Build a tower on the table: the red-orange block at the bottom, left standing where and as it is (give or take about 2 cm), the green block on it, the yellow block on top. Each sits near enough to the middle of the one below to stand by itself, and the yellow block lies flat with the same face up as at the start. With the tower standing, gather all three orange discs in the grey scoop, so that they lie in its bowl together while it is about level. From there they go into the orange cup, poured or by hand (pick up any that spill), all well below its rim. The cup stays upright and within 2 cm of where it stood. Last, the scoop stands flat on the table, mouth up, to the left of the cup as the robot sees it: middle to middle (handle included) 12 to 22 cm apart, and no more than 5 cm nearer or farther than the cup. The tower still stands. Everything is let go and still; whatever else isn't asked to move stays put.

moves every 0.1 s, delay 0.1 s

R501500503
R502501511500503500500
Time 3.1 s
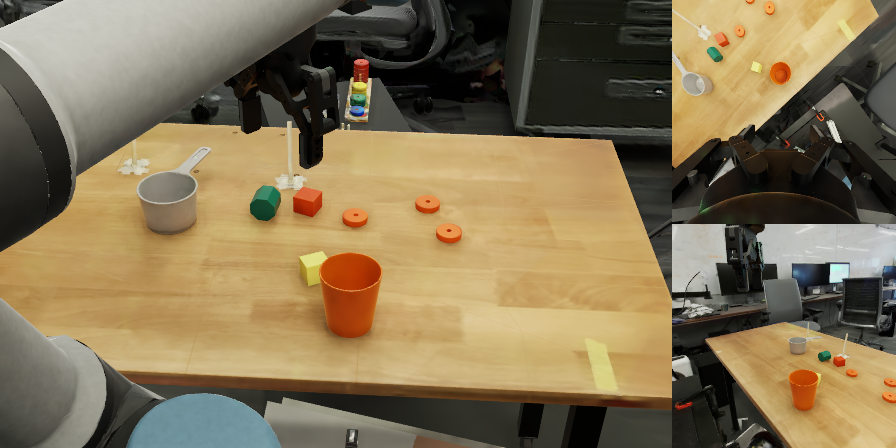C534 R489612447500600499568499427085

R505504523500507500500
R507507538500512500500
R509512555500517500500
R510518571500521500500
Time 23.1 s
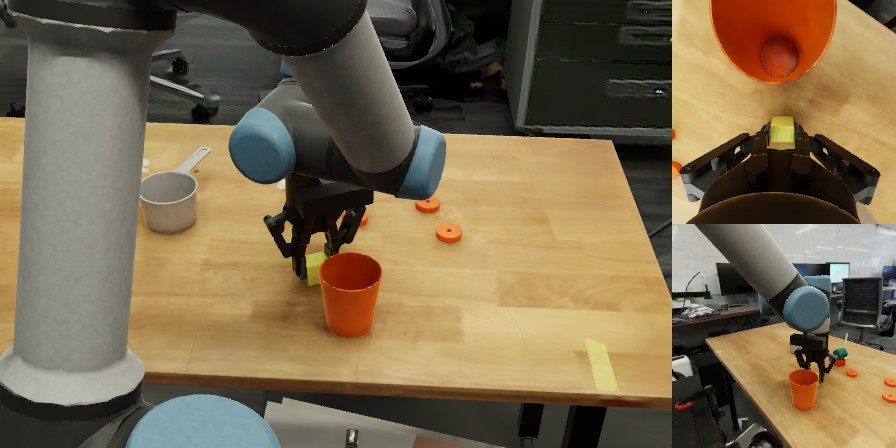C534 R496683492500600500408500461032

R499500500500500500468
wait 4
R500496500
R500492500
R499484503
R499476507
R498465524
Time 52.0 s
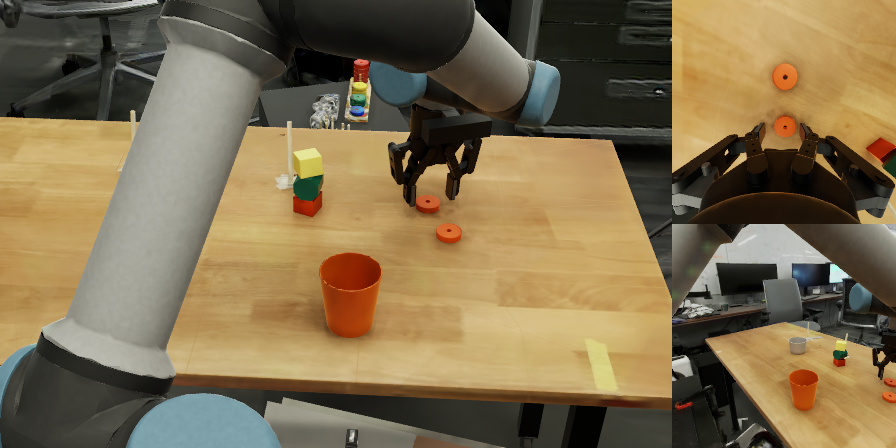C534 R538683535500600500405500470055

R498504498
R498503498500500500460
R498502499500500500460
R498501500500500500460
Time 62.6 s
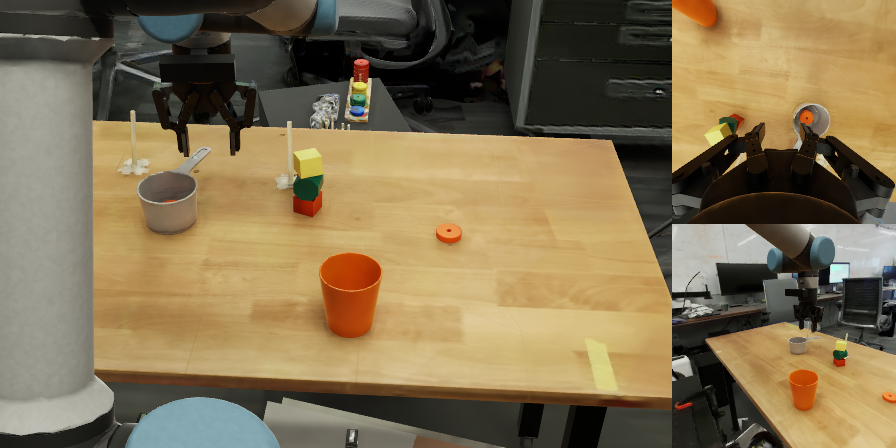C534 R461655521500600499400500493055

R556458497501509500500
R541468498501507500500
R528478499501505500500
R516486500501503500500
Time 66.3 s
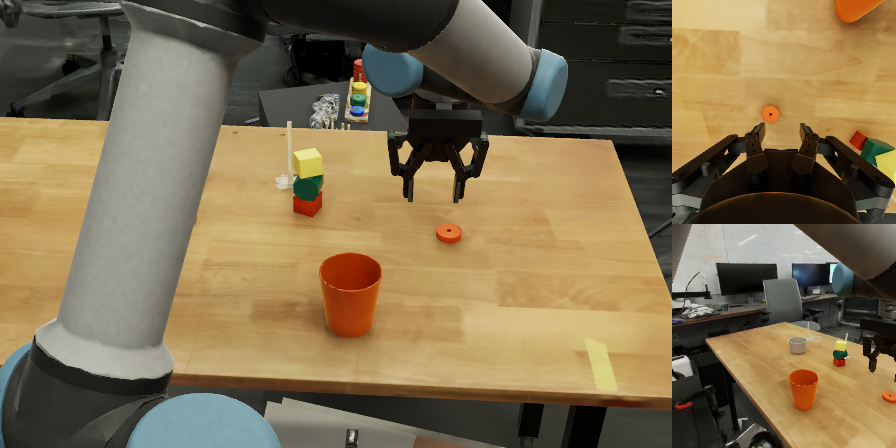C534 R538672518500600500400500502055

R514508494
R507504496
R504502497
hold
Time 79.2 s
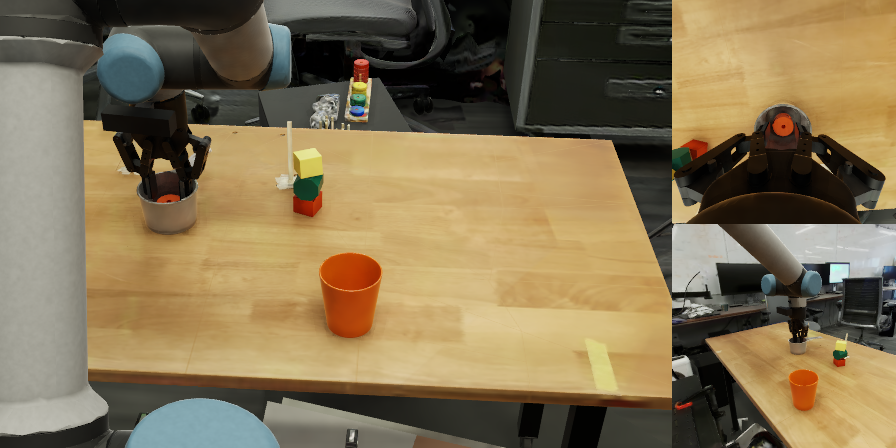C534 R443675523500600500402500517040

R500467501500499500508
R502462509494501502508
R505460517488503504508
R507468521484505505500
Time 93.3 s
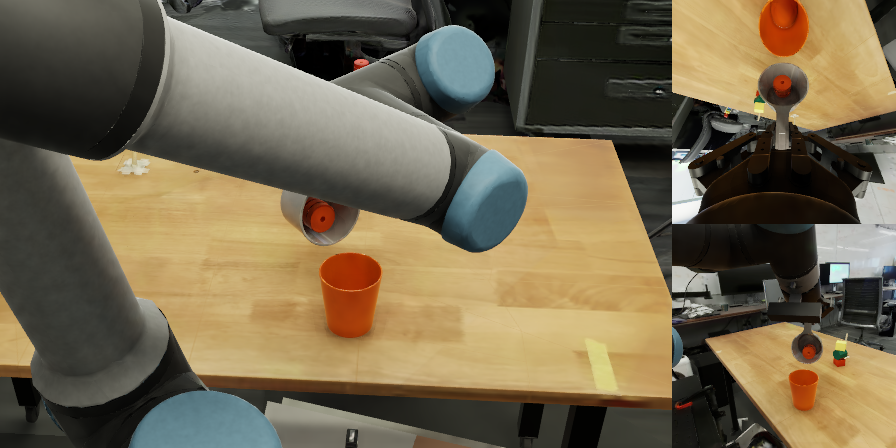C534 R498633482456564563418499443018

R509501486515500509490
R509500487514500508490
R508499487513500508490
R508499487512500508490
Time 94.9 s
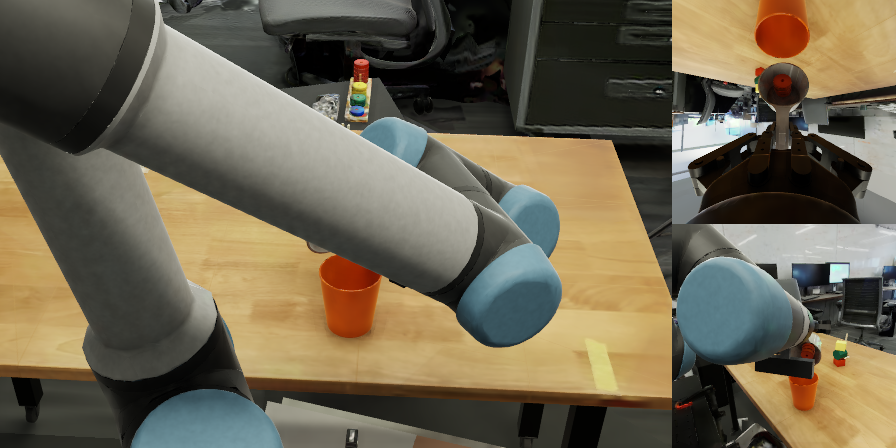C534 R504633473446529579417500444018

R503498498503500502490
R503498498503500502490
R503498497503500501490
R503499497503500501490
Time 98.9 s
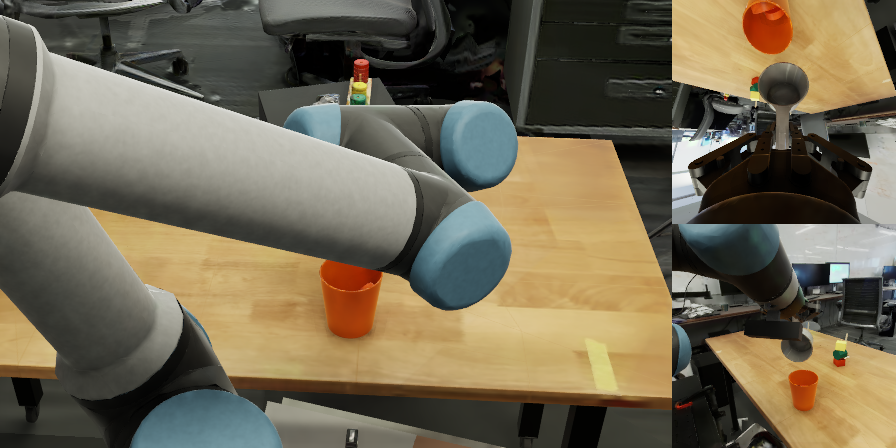C534 R496630473451550571417500444018

R478506507485500490490
R481505506487500491490
R481506507487500491490
R481507507487500491490
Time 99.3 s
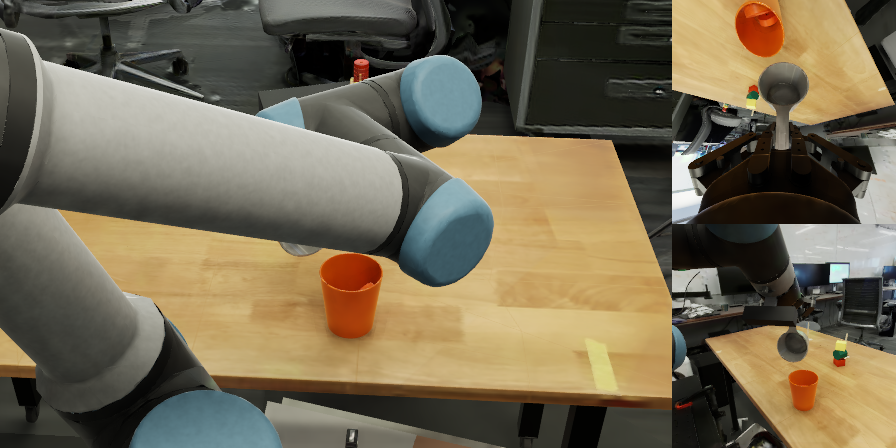C534 R491631475455562565417500444018

R480509507486500490490
R482508506487500491490
R482510506487500491490
R483511506486500491490
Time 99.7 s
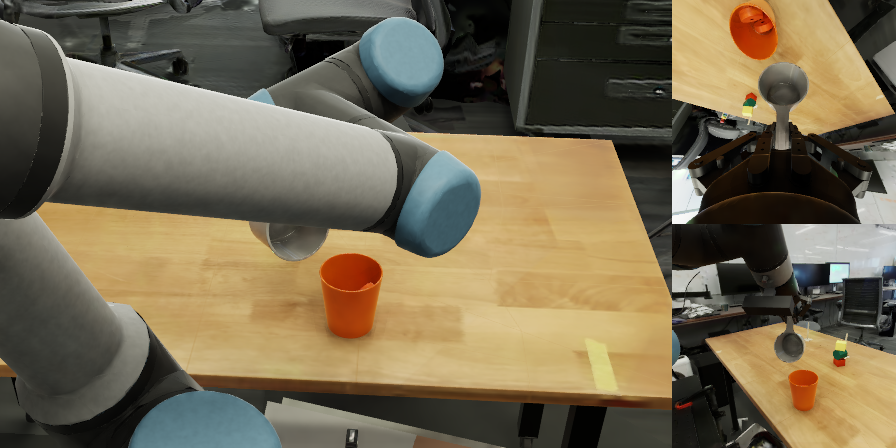C534 R487633476461572557417500444018

R482512506485500490490
R484511506487500491490
R484512506487500491490
R484513506486500490490
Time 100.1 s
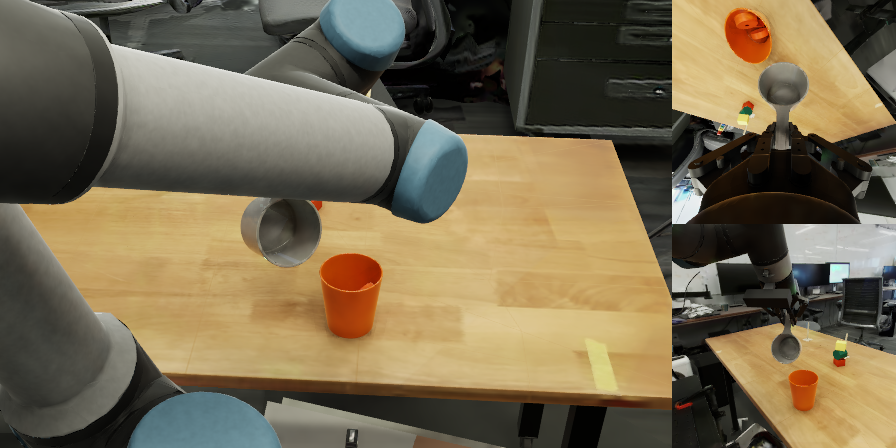C534 R483635477467581548417499444018

R484515506485500490490
R486513505487499491490
R486514505487499491490
R486515505487499491490
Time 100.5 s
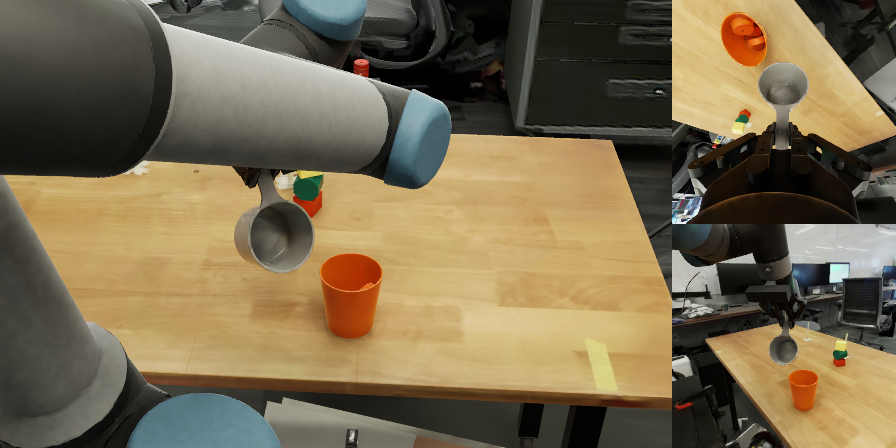C534 R480639479473588539417499444018

R485517505486500490490
R486515504487500491490
R486516504486500491490
R486516503486500491490
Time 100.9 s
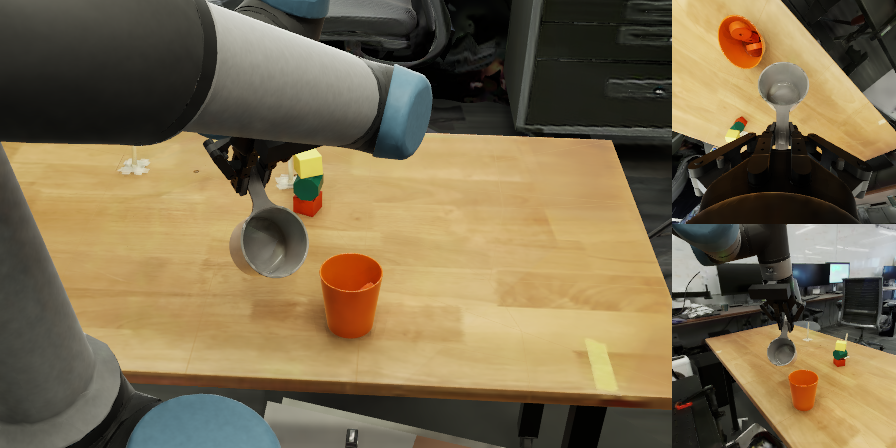C534 R477642480480594529417500444018

R486518503485500490490
R488516503487499491490
R488517503486499491490
R488517503486499491490
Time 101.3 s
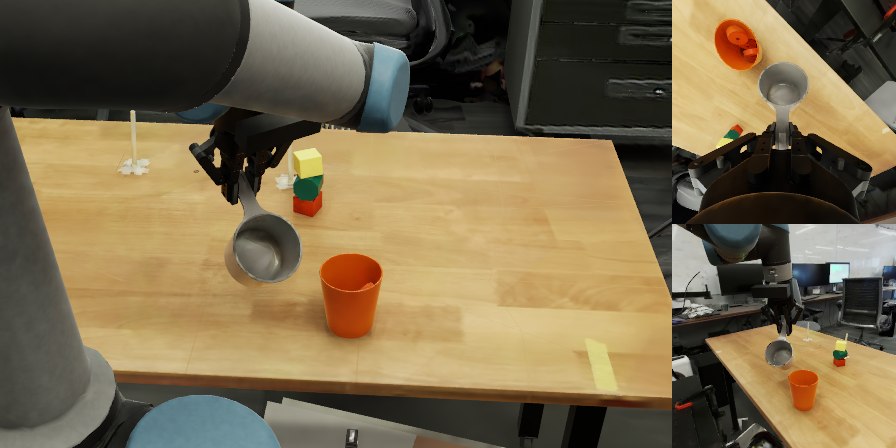C534 R474646480488598518417500444018

R487519503485500490490
R488516503487500491490
R488517503486500491490
R488518503486500491490
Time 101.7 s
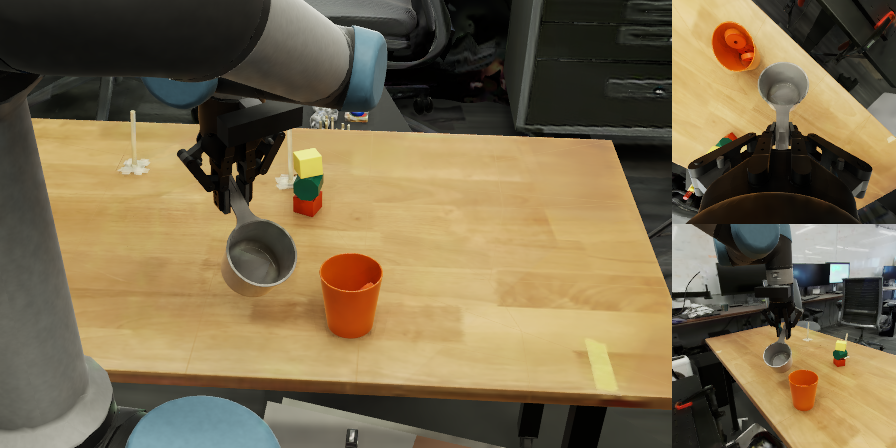C534 R471650481495600506417500444018

R488519503485499490490
R490517502487499491490
R490518502486499491490
R490519502486499491490
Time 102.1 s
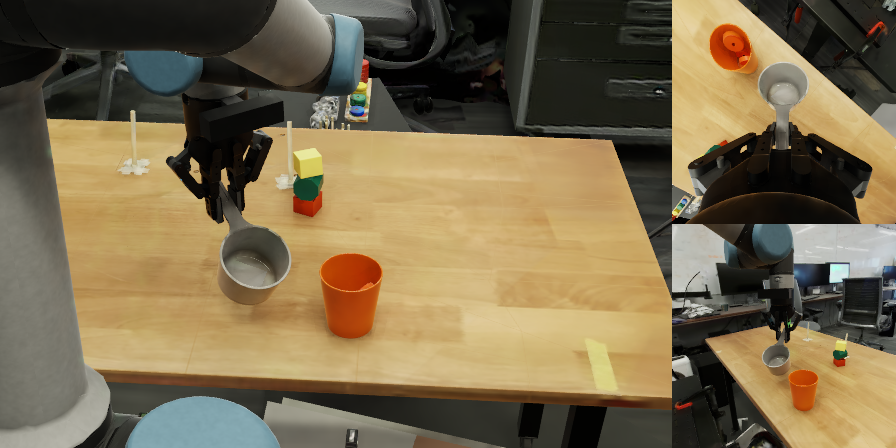C534 R469654482503600495417500444018

R489520502485500490490
R490518502487500491490
R491518502486500491490
R491519502486500491490
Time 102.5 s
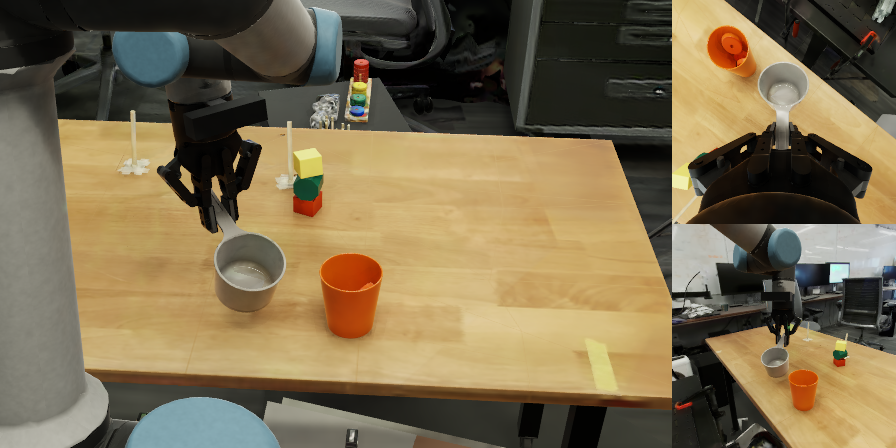C534 R467659483511598483417500444018

R491520502485499490490
R492518501487499491490
R492519501486499491490
R493520501486499491490
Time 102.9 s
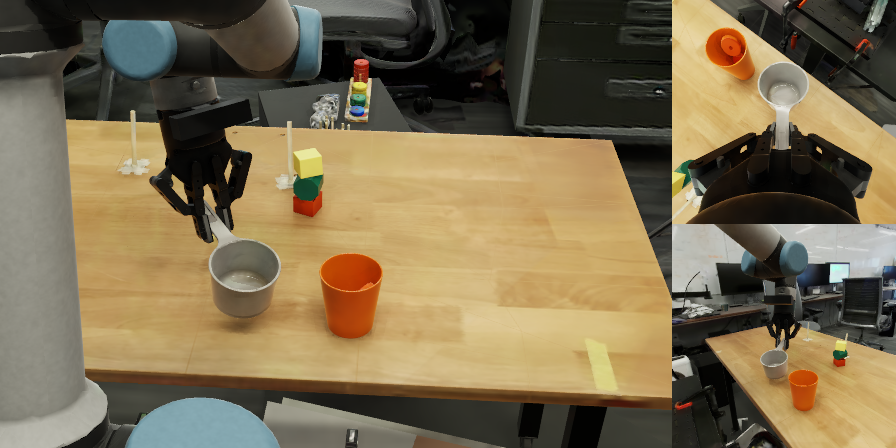C534 R465663483518594472417500444018

R493522501485500490490
R494519500487500491490
R495519500490500493490
R497519500494499496490
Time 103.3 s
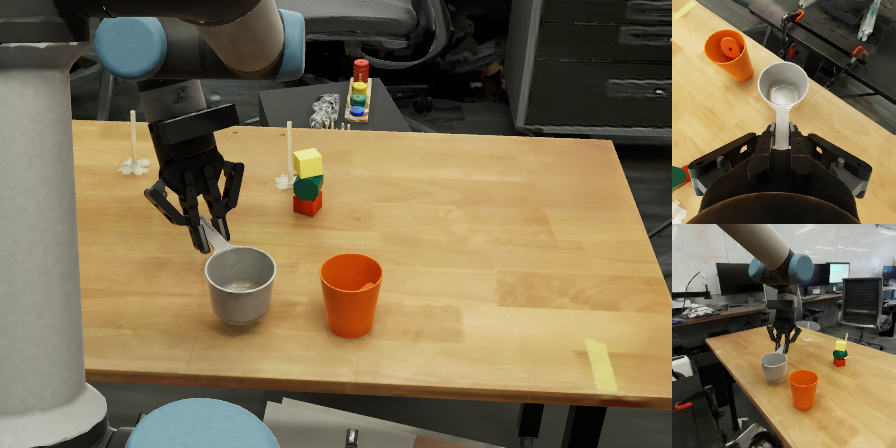C534 R464668483525589462417500444018

R498518499497499498490
R498517499
R498514499
R498512499
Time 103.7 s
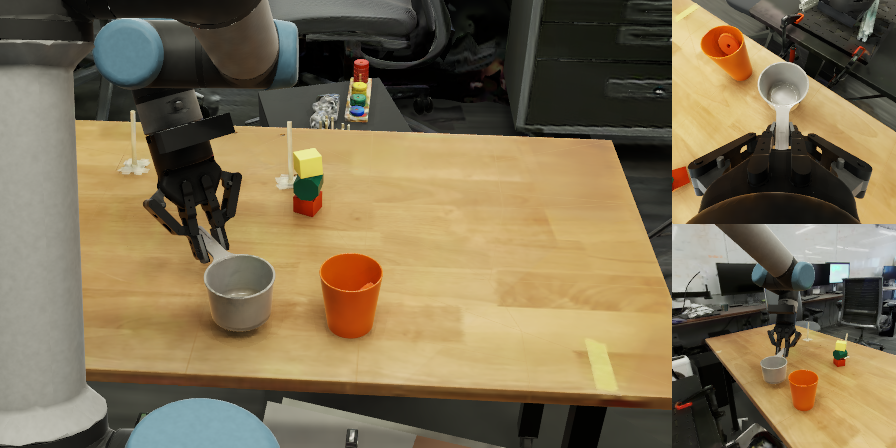C534 R464672484528587459417500444018

R499509498
R499507498
R499505498499500500532
R499504498499500500532
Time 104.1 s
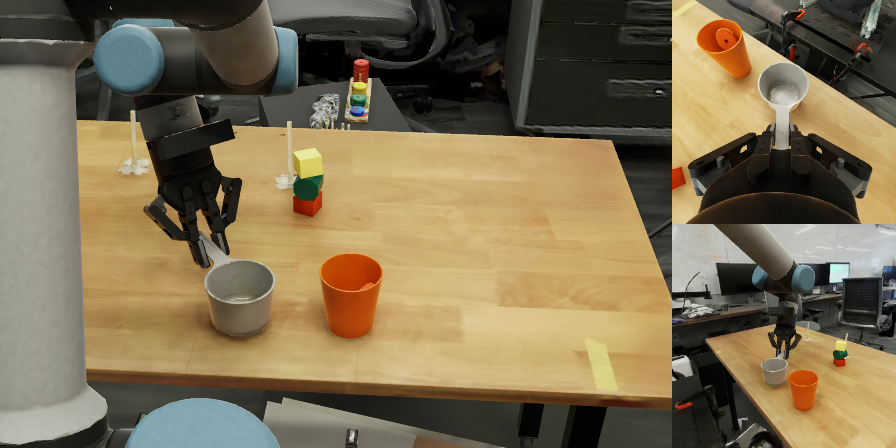C534 R463674484528587459417500444018

R499503498499500500532
R499503498499500500532
R499502498499500500528
R499501498500500500513
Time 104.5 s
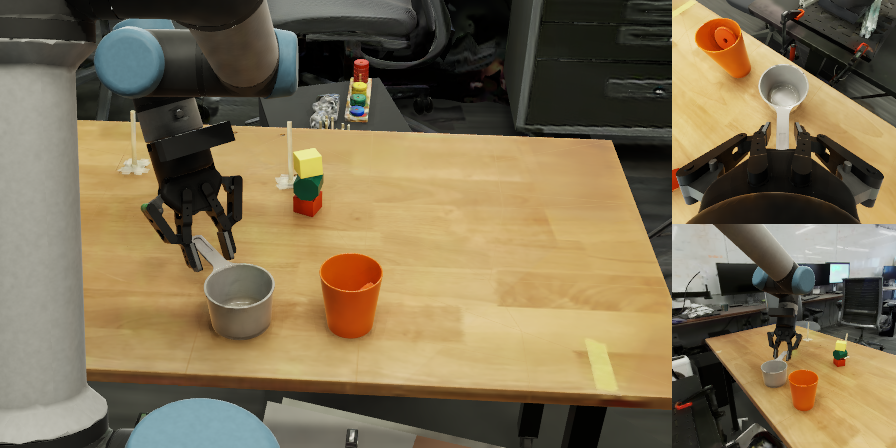C534 R463674484528587459417500444044

hold
hold
hold
hold
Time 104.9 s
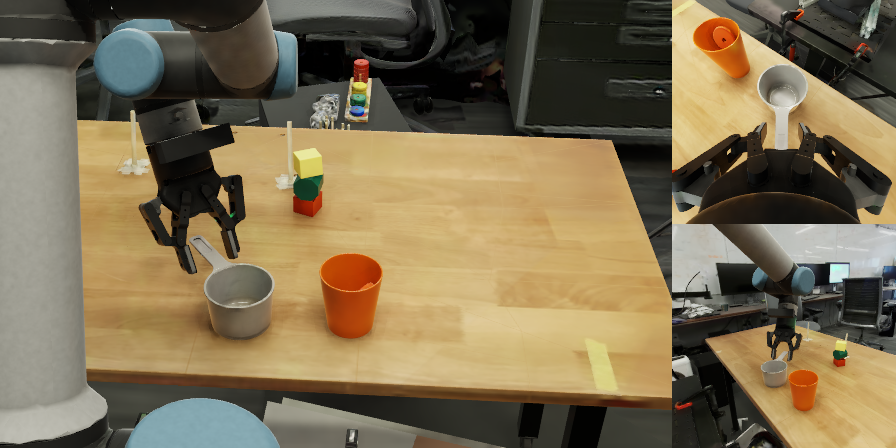C534 R463675483528587458417500444050

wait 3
R500493501
R500488501
R500472501
R500457501
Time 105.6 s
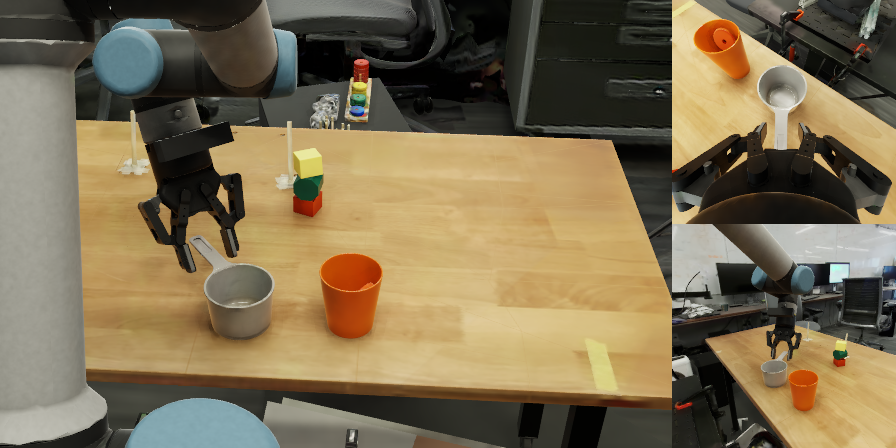C534 R463673483528587459417500444050

R500444501
R500435501
R500448501
R500463501
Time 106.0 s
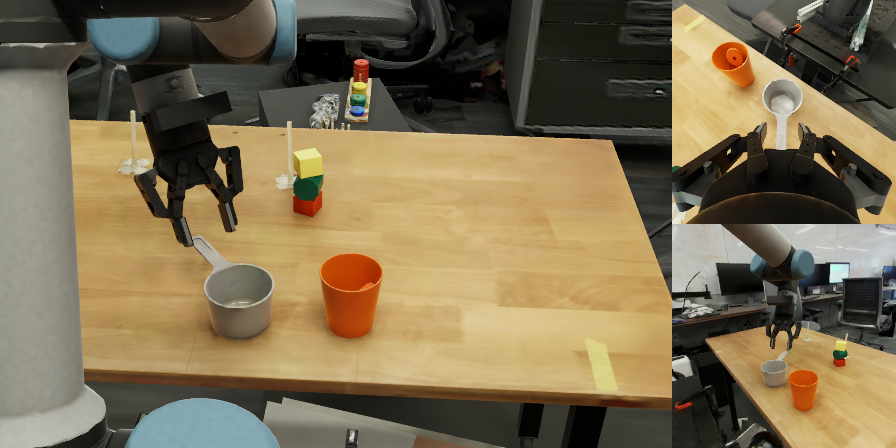C534 R463662483528587459417500444050

R500478501
R500488501
R500495501
hold
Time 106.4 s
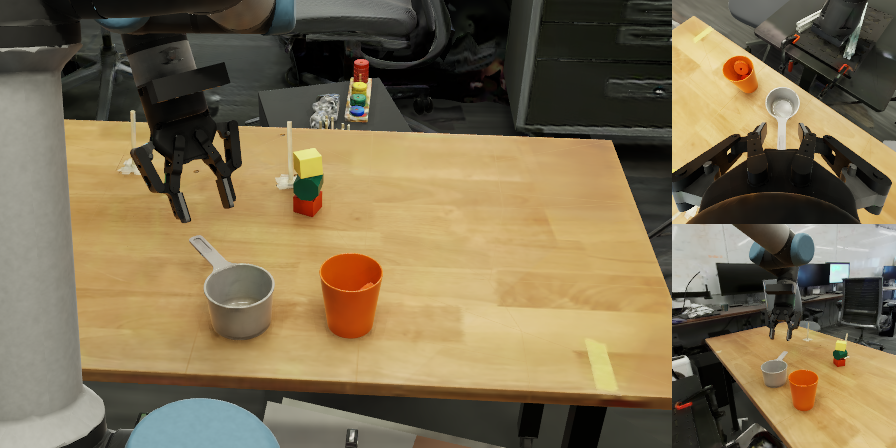C534 R463654483528587459417500444050

R500502501
R500504501
R500504501
R500504500
R500504500
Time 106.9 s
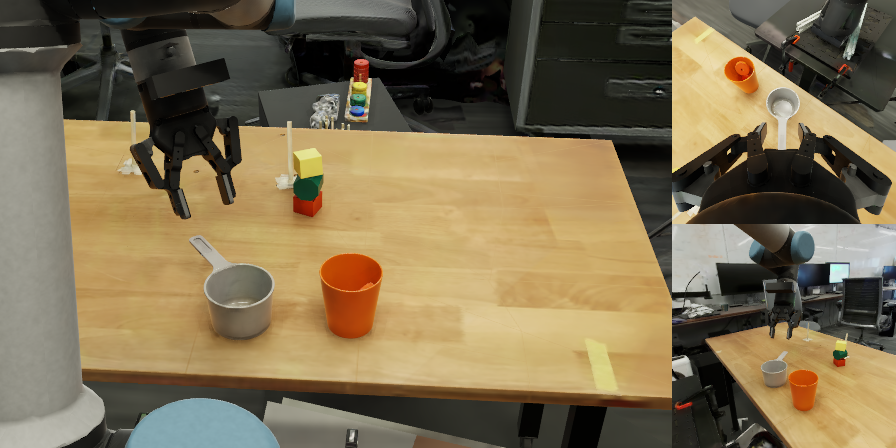C534 R463654483528587459417500444050

R500503499
R500503499
R500502499
hold
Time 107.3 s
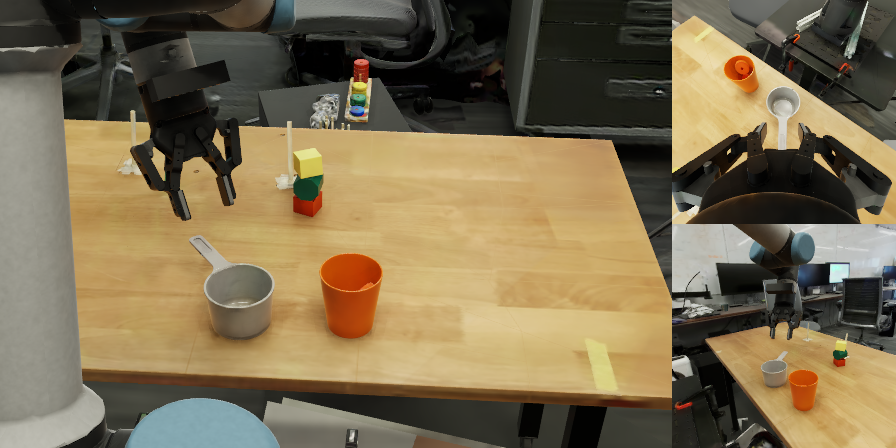C534 R463654484528587459417500444050

hold
hold
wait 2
R500492499499500500460
R500484499500500500460
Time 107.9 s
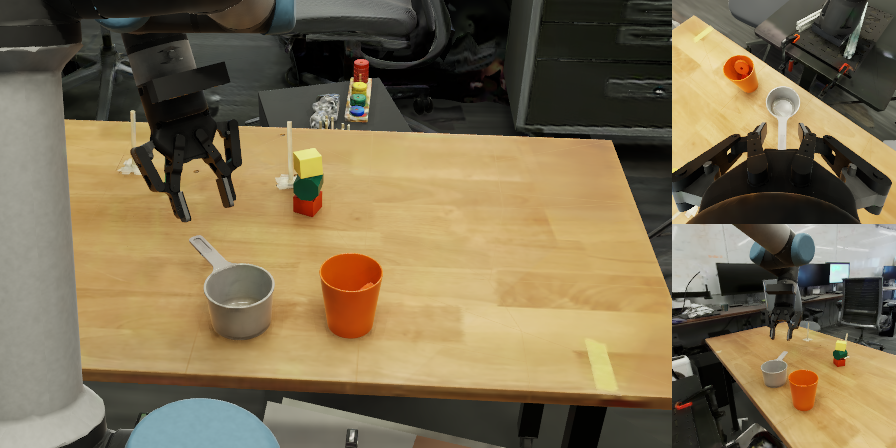C534 R463655483528587459417500444050

R500484500500500500460
R500486501
R500490502501500500460
R500493502501500500475
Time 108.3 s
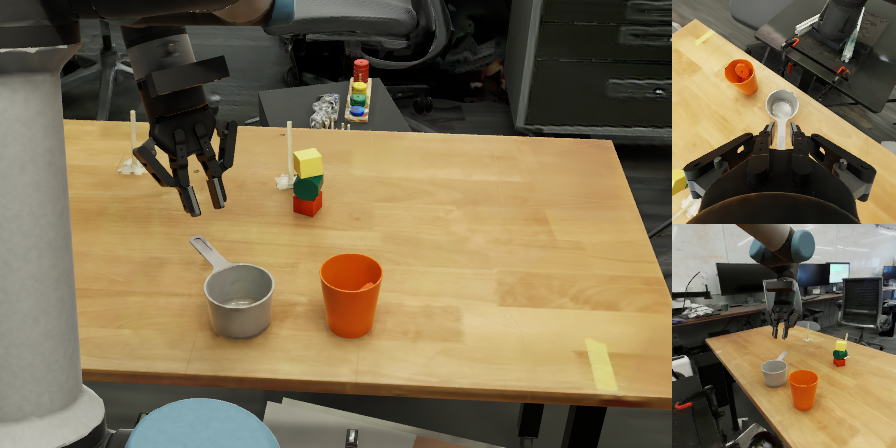C534 R463652483528586458417499444018

R500494502501500500489
R500495502501500500490
R500497502
R500499501
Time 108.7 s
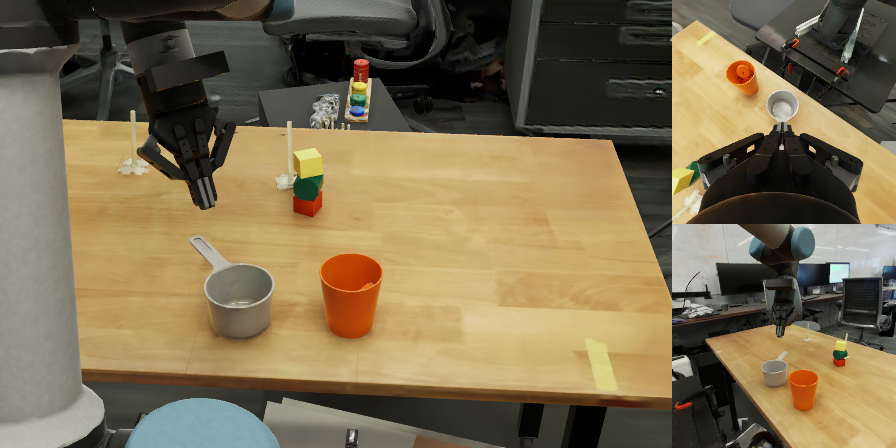C534 R463651483528586458417499444002

hold
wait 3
R504501499
R515502497501500504499
R531504494503499509499
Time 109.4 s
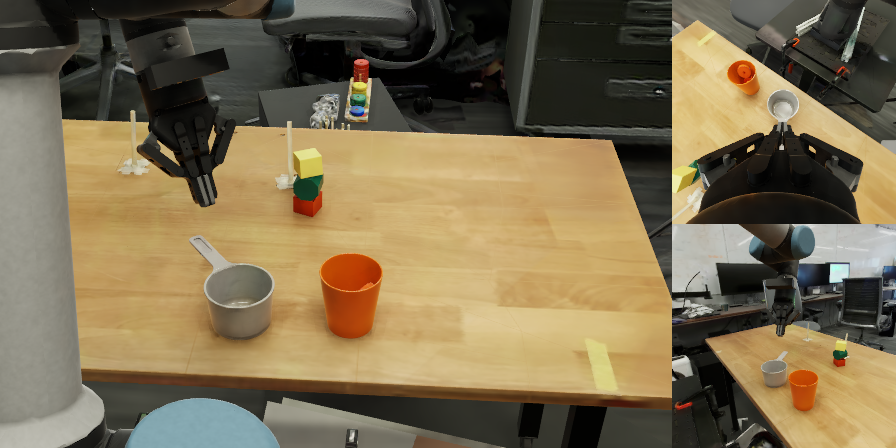C534 R463651483528587459417500444002

R549505489507499514499
R566507483510498518499
R579508476514496521499
R586509470518495521499
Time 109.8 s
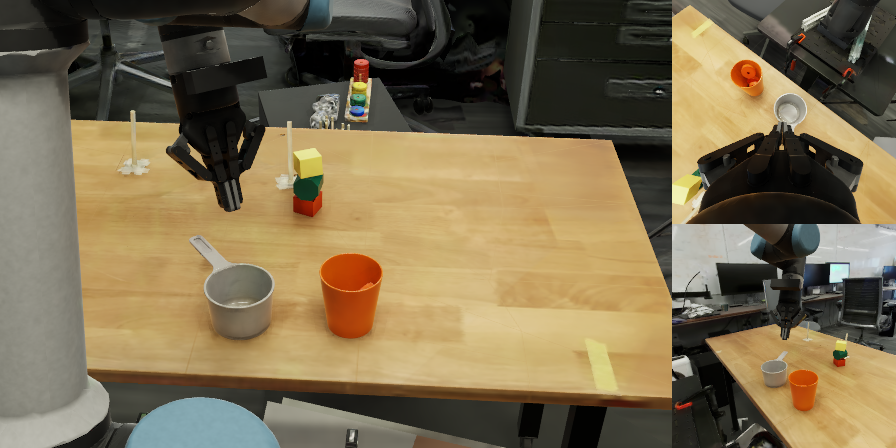C534 R473651482519591463418494443002

R588509464522493519499
R585509461524492516499
R578509459524491512499
R568508460523491507499
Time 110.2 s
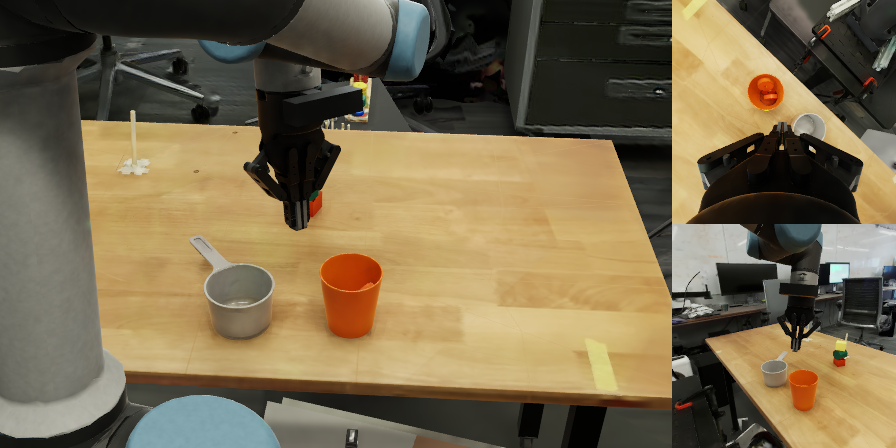C534 R494653475504598479423490437002

R555507465519492504499
R540505472515494502499
R526504481509496501499
R515503488505498500499
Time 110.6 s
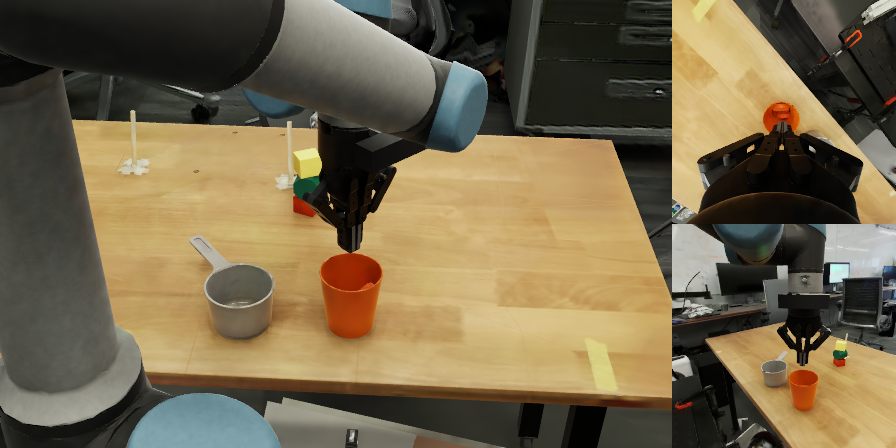C534 R508655467500600496427498431002

R508503493
R504502496
R502502497
R501502498
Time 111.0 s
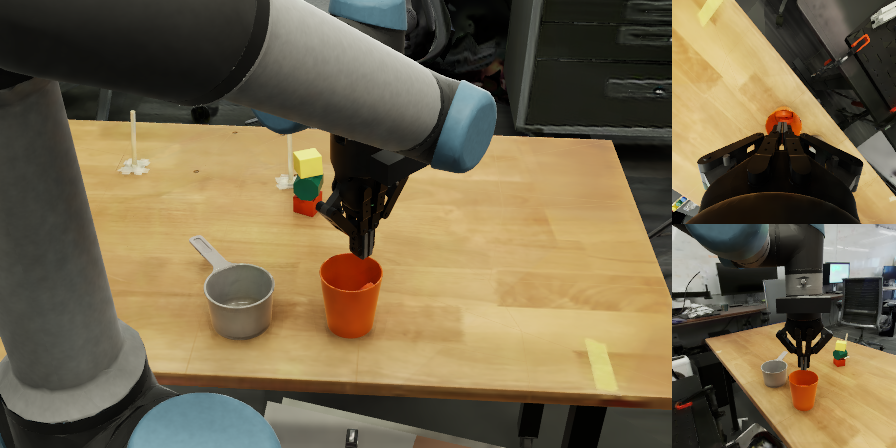C534 R511655465500600500428500430002

R500502498
hold
hold
hold
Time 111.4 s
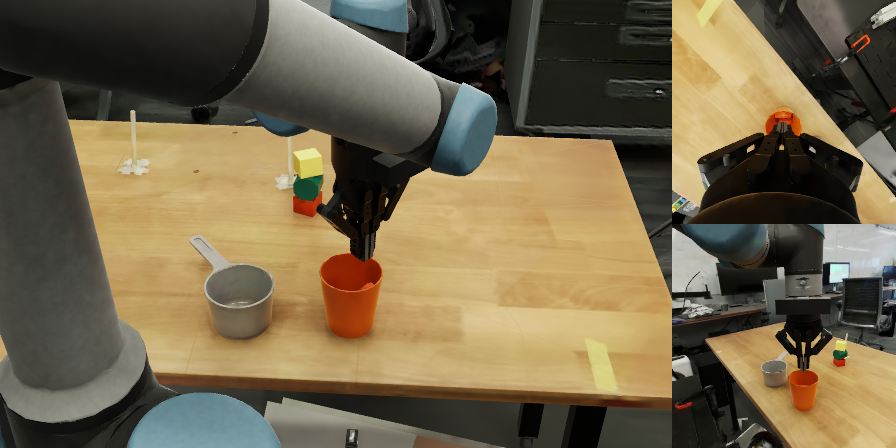C534 R511655465500600500428500430002

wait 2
R500503500
R500506500
R500508500
R500510500
R500510500
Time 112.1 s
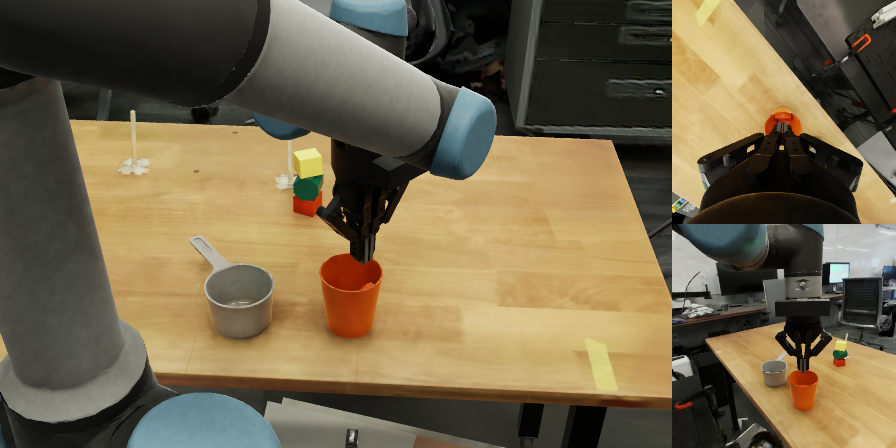C534 R511656465500600500428500430002

R500511500
R500509500
R500509500
R500509500
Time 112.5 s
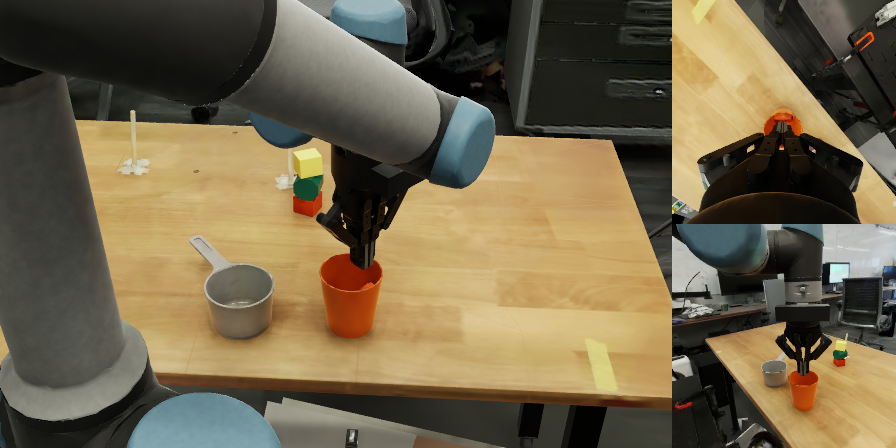C534 R511658465500600500428500430002

R500508500
R500508500
R500507500
R500507500
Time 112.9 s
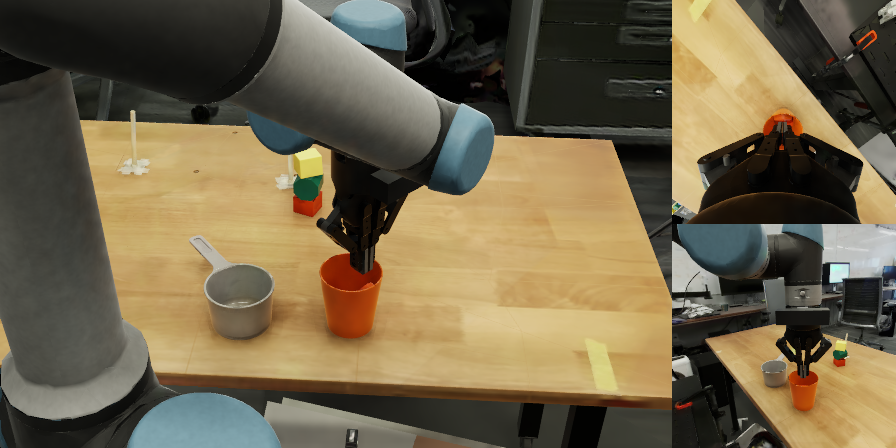C534 R511660465500600500428500430002

R500506500
R500506500
R500506500
R500506500
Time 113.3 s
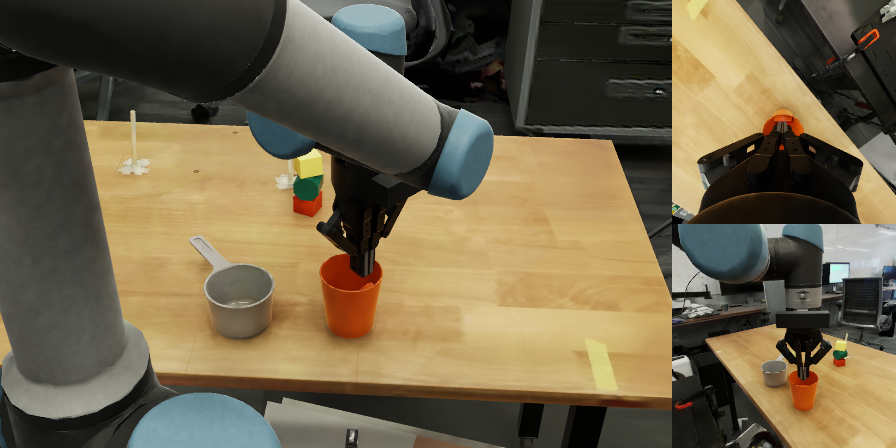C534 R511661465500600500428500430002

R500506500
R500505500
R500505500
R500505500
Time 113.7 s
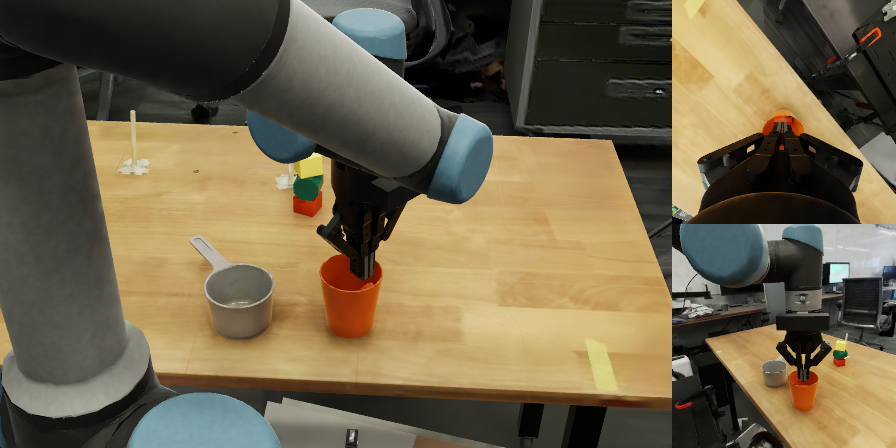C534 R511662465500600500428500430002

R500505500
R500505500
R500504500
R500504500
